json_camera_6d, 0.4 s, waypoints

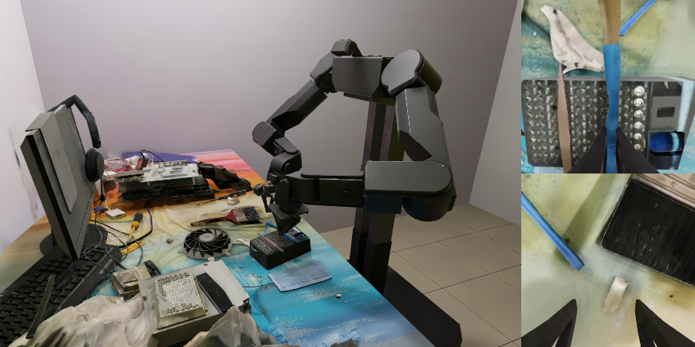R 45 138 1153, -17 96 21, -64 -27 72, 51. L 62 169 941, -17 83 53, 82 -19 55, 7. Camera 548, 0 -94 -34
{"right": {"position": [0.045, 0.138, 1.153], "rotation": [-0.748, 0.014, -0.664, -0.642, -0.272, 0.717], "gripper": 0.051}, "left": {"position": [0.062, 0.169, 0.941], "rotation": [-0.552, -0.525, 0.648, 0.817, -0.186, 0.546], "gripper": 0.007}}

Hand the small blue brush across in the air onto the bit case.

{"right": {"position": [0.043, 0.149, 1.158], "rotation": [-0.755, 0.014, -0.656, -0.633, -0.274, 0.724], "gripper": 0.043}, "left": {"position": [0.064, 0.177, 0.939], "rotation": [-0.563, -0.515, 0.646, 0.812, -0.199, 0.549], "gripper": 0.000}}
